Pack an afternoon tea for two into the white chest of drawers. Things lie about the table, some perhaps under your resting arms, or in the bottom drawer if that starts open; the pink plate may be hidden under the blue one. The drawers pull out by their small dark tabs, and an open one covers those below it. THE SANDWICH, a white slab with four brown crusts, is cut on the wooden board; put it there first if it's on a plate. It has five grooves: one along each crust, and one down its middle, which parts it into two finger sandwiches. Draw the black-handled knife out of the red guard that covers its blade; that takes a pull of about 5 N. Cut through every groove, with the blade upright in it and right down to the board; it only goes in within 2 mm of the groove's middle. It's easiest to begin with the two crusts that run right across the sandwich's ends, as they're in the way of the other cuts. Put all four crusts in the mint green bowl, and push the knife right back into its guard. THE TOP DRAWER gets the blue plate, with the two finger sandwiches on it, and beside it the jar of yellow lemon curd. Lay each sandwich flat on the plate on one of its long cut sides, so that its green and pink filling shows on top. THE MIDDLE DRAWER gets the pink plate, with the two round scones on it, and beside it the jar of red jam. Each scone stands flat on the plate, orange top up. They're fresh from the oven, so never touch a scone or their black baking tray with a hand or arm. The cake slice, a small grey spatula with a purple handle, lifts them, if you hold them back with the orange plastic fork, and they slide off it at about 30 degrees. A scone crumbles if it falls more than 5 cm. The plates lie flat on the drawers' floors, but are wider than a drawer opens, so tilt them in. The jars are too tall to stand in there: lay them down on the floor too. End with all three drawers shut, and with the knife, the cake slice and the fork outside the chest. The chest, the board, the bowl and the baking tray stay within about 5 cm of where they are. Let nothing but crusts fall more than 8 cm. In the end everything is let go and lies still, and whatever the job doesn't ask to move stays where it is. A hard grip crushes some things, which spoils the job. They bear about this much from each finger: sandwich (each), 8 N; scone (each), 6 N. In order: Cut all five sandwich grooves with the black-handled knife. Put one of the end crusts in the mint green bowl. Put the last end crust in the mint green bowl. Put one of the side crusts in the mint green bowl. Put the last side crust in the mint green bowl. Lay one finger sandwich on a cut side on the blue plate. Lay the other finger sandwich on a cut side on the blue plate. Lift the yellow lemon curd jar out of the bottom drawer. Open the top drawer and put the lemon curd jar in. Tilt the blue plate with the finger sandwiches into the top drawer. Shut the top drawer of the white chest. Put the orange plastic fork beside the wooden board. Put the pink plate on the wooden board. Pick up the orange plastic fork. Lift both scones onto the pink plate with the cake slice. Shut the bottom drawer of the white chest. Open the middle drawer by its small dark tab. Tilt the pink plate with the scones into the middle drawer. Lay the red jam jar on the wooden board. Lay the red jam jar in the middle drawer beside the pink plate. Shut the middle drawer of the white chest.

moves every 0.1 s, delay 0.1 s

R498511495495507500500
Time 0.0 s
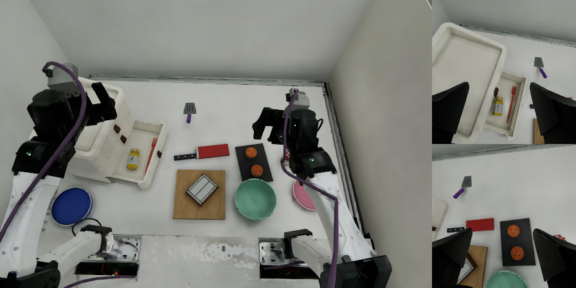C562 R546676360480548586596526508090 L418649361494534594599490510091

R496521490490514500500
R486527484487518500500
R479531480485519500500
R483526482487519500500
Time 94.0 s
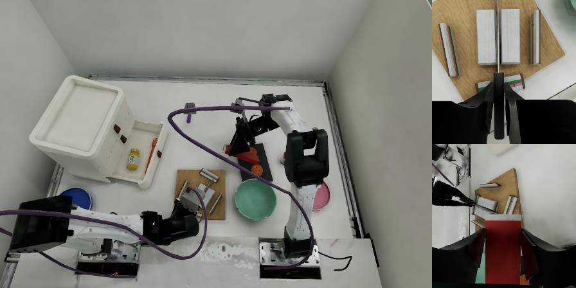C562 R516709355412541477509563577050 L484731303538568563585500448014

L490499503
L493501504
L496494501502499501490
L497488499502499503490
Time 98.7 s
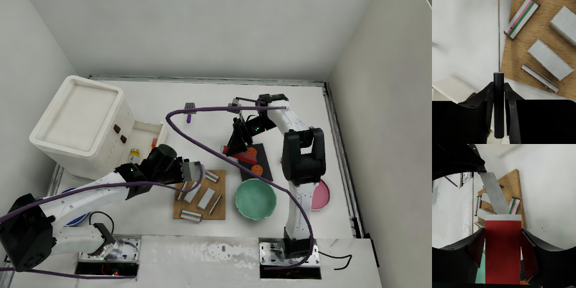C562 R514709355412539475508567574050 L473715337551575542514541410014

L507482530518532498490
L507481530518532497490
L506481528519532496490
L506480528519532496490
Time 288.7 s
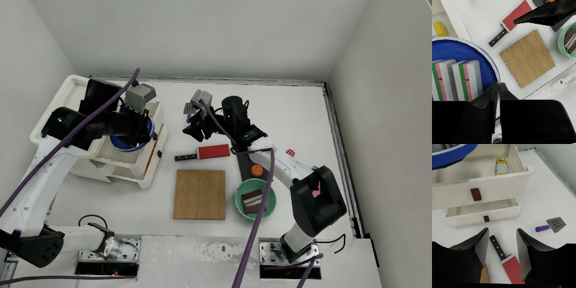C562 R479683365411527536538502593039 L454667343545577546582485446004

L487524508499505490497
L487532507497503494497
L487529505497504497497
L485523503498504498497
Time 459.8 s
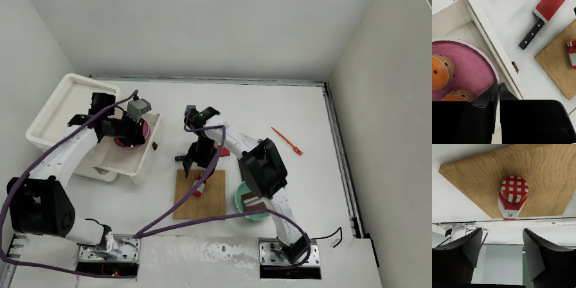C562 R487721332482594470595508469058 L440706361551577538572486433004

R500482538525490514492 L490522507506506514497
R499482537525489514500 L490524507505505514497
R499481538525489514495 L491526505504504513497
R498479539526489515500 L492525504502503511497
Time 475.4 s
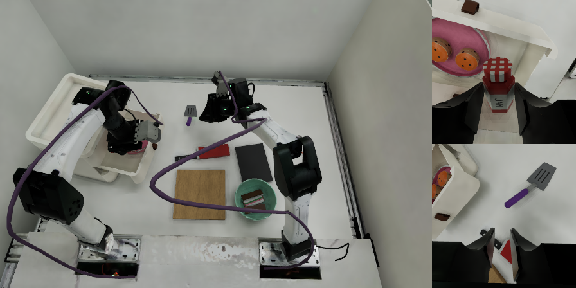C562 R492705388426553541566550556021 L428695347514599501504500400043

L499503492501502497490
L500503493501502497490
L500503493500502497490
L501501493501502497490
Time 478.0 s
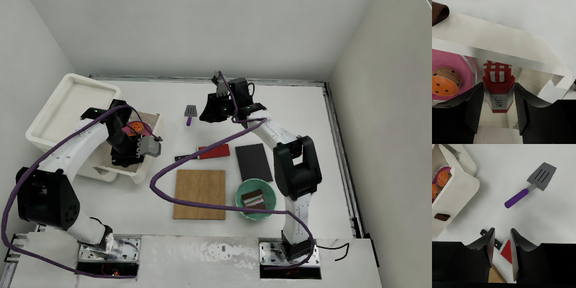C562 R492705388426553541566550556021 L426713344516599499503499400043

L501522504499500500490
L500520502498500501490
L501512502500500500490
L501503503502500500490
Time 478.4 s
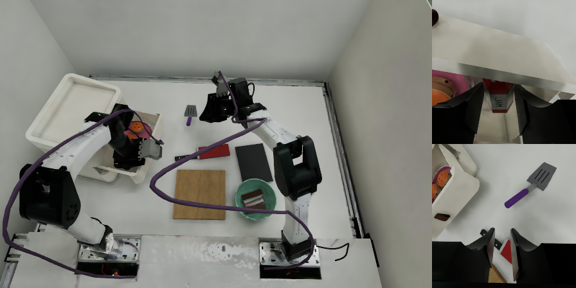C562 R492705388426553541566550556021 L426718343516599498503498400043

L501500505503500500514
L501500505503500500509
L501500505503500500507
L501500503
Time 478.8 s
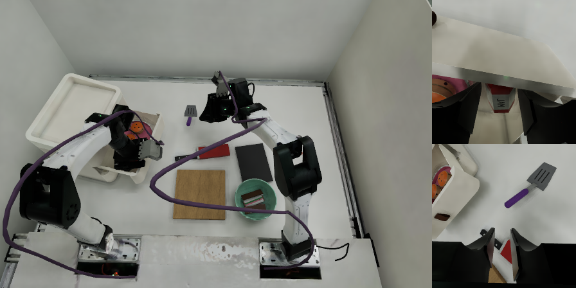C562 R492705388426553541566550556021 L426719343516599499503498400053

L501500503
L501499503
L500499502
hold
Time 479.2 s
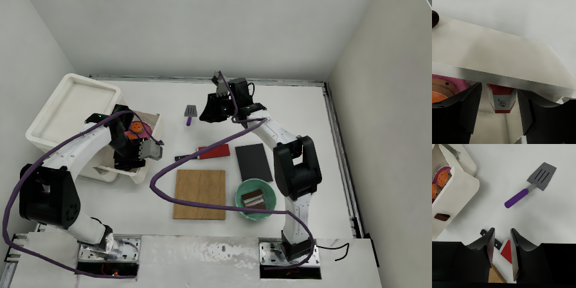C562 R492705388426553541566550556021 L427719344516599500503499400052

hold
L500489498499500500500
L499479495498500501500
L498470493
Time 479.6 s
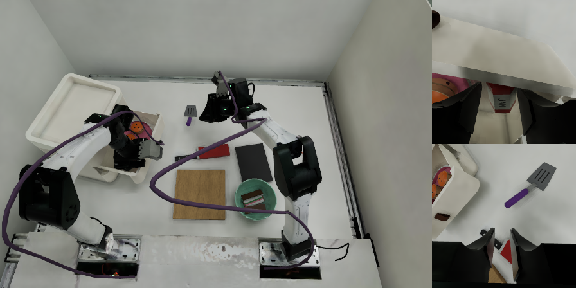C562 R492705388426553541566550556021 L427718344516599500503499400052

L498463493497500501500
L497459491497500501500
L496457489495500501500
L497459495497500501500
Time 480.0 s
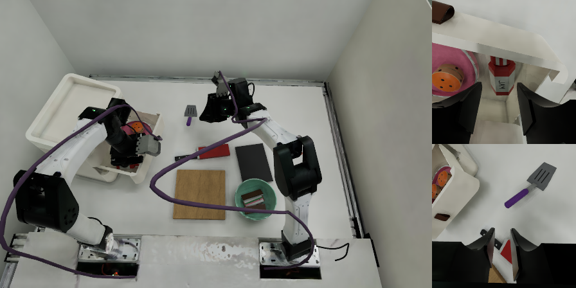C562 R492705388426553541566550556021 L427709344517599501503500400052

L497460502500500500500
L498473501
L497485498
L497495495496500501500
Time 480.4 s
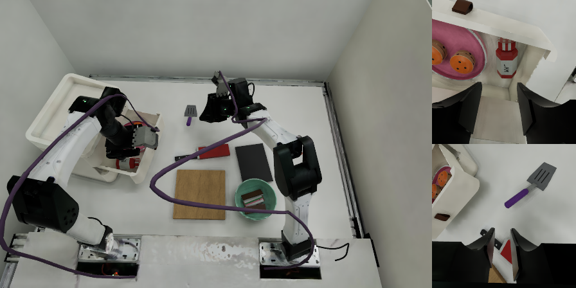C562 R492705388426553541566550556021 L427698345517598504503503400052

L497497496497500501500
L497497499
L497497500
L498497500
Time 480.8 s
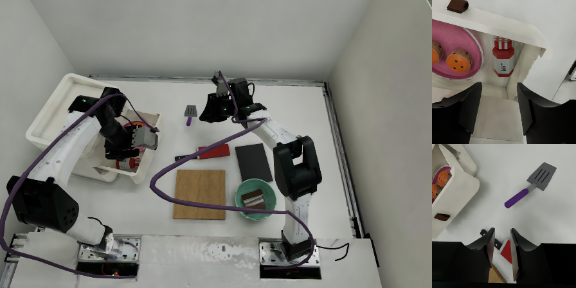C562 R492705388426553541566550556021 L427698344517599502503501400052

L498499500
hold
L499503500
L499503501
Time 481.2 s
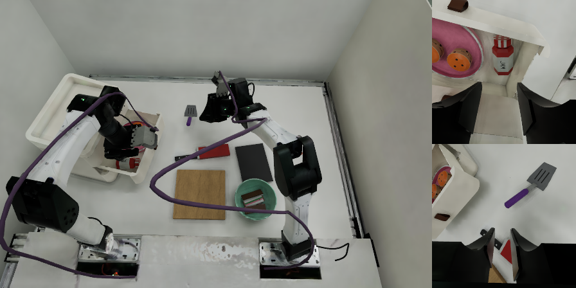C562 R492705388426553541566550556021 L427697344517599501502501400052

hold
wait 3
R492488499508497502500 L502495490500493499500
R484475499516494504500 L503490480501487498500
R475476493521491506495 L506483467502481497509
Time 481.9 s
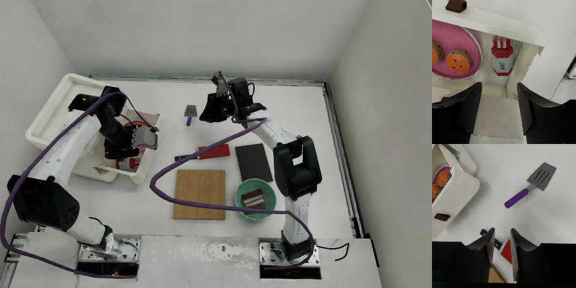C562 R492705388426552542566550556021 L427697344517599501503500400052

R469480486525488506495 L507478456503477497509
R469486482522488505500 L508481459502480497507
R465490480523486505500 L508483458501479497507
R466491480524486505500 L506486458500478497506
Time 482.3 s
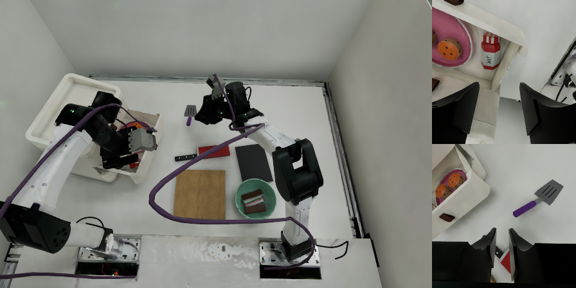C562 R486702386421542544560542568016 L428690335519598510519506402060

R473490484521488505500 L505491464499481497505
R469494480521487505495 L505491469501486497500
R466498479523486505495 L504492475502490498500
R462504474524485505494 L503498482500493499500
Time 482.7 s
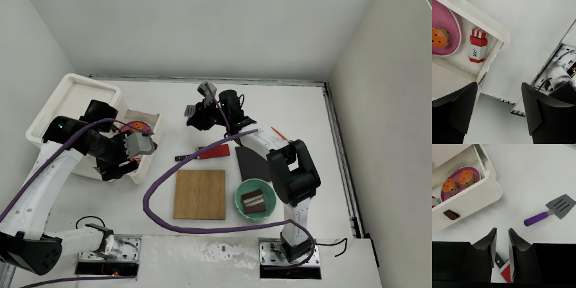C562 R479702382415533541551533579014 L430685326521597515532508406066

R460509470524484504500 L502501488499495499500
R460510470524483504500 L501504495498495500500
R462514471523484504500 L501505499498496500500
R463522471520485502500 L501505499498497500500
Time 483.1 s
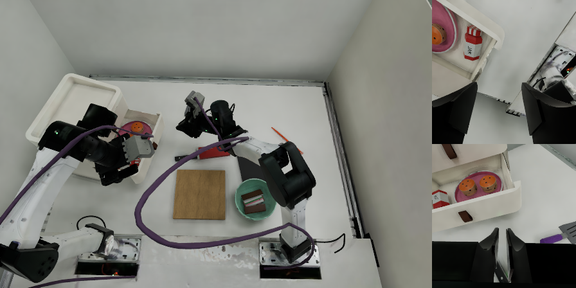C562 R468701374409521534538517591009 L431684323521596516535508407066

R463528470518486501500 L501505499498497500500
R458526478512489500500 L501504499
R454523487508493499500 L501504499
R456518496503496499500 L501504499
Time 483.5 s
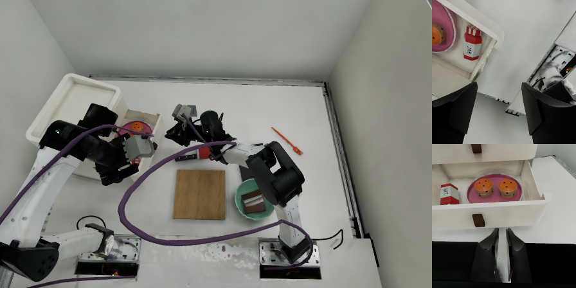C562 R457706368405516525526504596009 L431684323521597515535507407066

R459510503 L501503499
R459510506501501498500 L501503499
R457515508499502496500 L501503500
R466517505498502496500 L501502500
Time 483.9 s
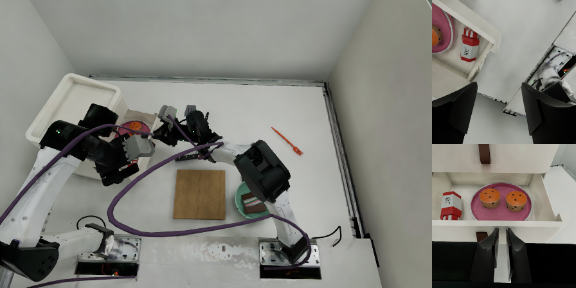C562 R446706368403514521522501598009 L431684322521597515537506407066

R464520502498502496500
R463522502497502495500 L501500502
R467521504497502495500 L500500502
R462522503497502495500
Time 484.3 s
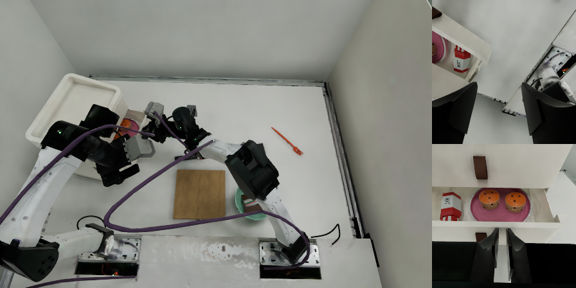C562 R434705372403514521522501598009 L431685322520597514538506408066

R460523501496502495500
R466522502497502495500
R468523500497502496500
R471524498497501495500
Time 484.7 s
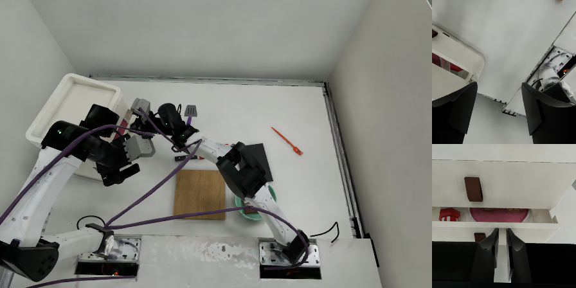C562 R424705374403514521522500598009 L431685322521597515538506408066

R470516500499501498500
R469511500501501500500
R478513497
R485514495
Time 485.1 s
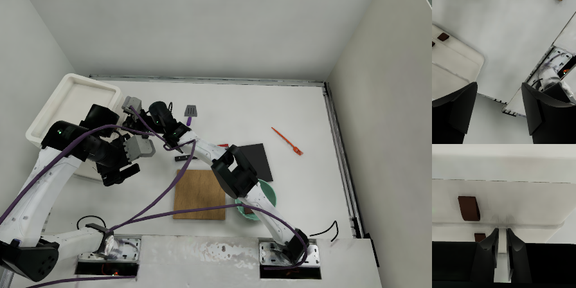C562 R416704376403513521521499598009 L431685322521597515538506408066

R492520494498501497500
R493524493498501497500
R502512491500500499500
R512500490502500502500
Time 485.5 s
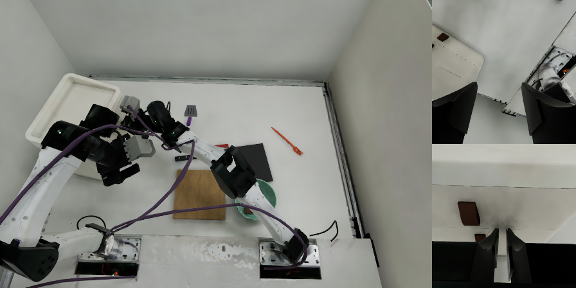C562 R416704376403513521521499598009 L431685322521597515538506408066

R520490488504500504500
R527474489505500505516
R526455492507500507516
R522452497507500508512
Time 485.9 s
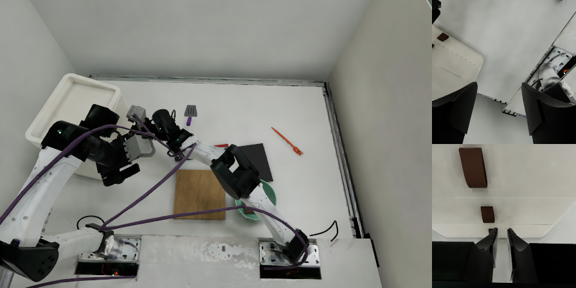C562 R422712371404519520521503598018 L431685322521597515538506408066

R521462499506500506523
R518478497504500504522
R515492494502499501517
R512498494501500500524
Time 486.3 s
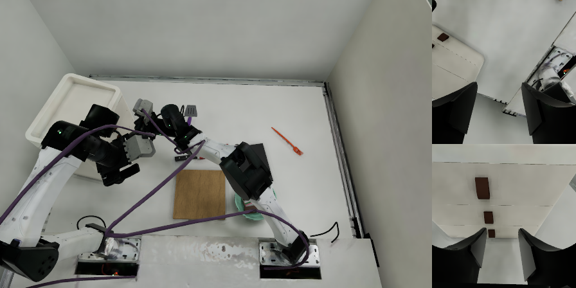C562 R427702372403514522522500598046 L431685322521597515537506407066

R509496496501500501523
R509494497502500501516
R508493498
R509493498502500502500
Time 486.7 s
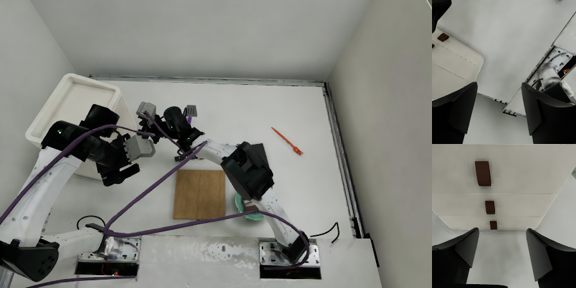C562 R430705370404517521522502598069 L431685322521597515537506407066

R508493498
R507491498
R504489498503500502500
R503486498503500502500
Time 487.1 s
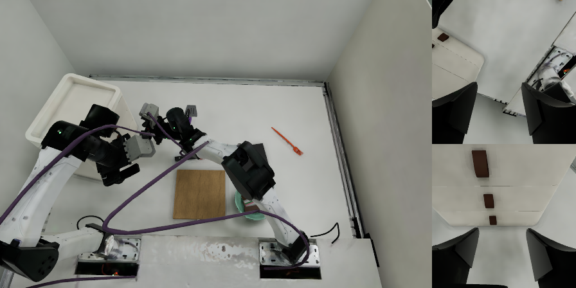C562 R433708370404518522523503597069 L431685322521597515537506407066

R502485498503500502500
R502486498503500502500
R502488498503500502500
R502490498502500502500
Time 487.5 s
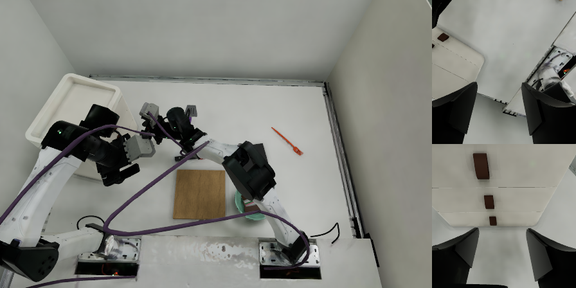C562 R433706370404517522523503597069 L431685322521597515537506407066

R501494499
R500497500
hold
R500503500
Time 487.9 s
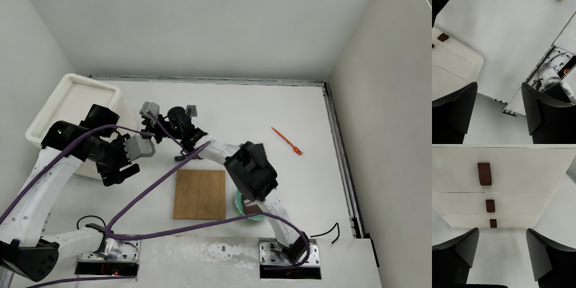C562 R433703370404515522522501597069 L431685322521597515537506407066

R500503500
R500503500
R500503500
R500503500
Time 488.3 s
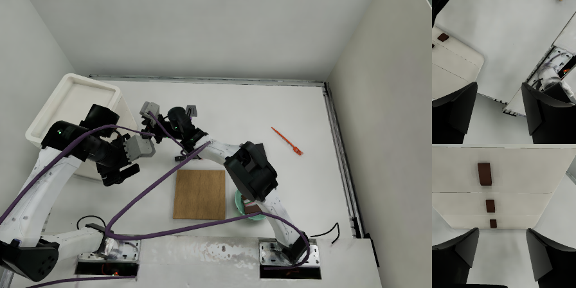C562 R433703370404515522522501597069 L431685322521597515537506407066

R500502500
R500503500
R500502500
R500502500
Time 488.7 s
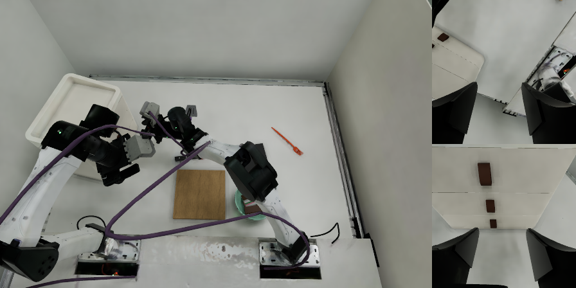C562 R433703370404515522522501597069 L431685322521597515537506407066

R500502500
R499502500
R500502500
R500502500
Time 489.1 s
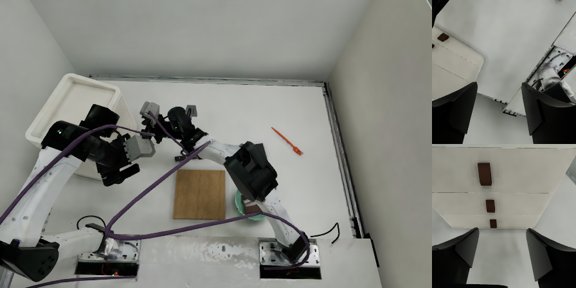C562 R433703370404515522522501597069 L431685322521597515537506407066

R500502500
R500502500
R500502500
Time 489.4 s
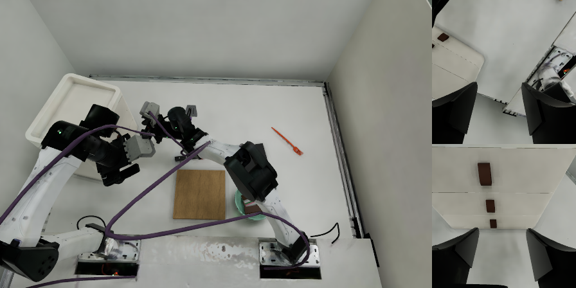C562 R433703370404515522522501597069 L431685322521597515537506407066

R500502500
R500502500
done
